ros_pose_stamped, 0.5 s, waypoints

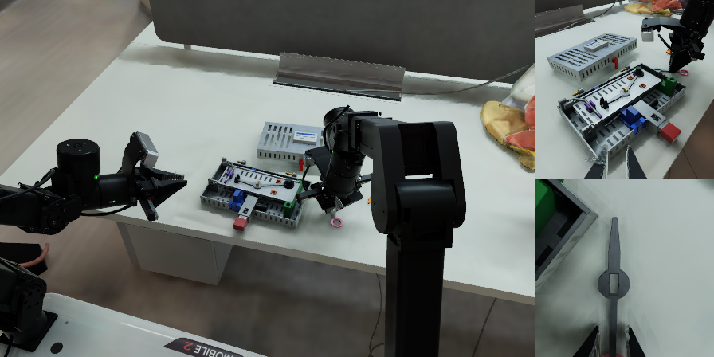R 400 -129 16, 15 11 -98, 61 -79 1, 17. L 294 151 111, 69 -68 -26, -70 -71 0, 13. Camera -213 -181 690, 68 21 -70, 30 -95 0
right_pose: {position: {x: 0.4004, y: -0.1288, z: 0.0159}, orientation: {x: -0.943, y: -0.321, z: -0.087, w: 0.026}}
right_gripper: {position: 0.0169}
left_pose: {position: {x: 0.2942, y: 0.1509, z: 0.1114}, orientation: {x: 0.736, y: -0.299, z: 0.562, w: 0.231}}
left_gripper: {position: 0.0132}

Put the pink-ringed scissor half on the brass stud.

right_pose: {position: {x: 0.3993, y: -0.1279, z: 0.0114}, orientation: {x: -0.943, y: -0.321, z: -0.083, w: 0.027}}
right_gripper: {position: 0.0000}
left_pose: {position: {x: 0.2941, y: 0.1510, z: 0.1112}, orientation: {x: 0.737, y: -0.299, z: 0.561, w: 0.231}}
left_gripper: {position: 0.0127}
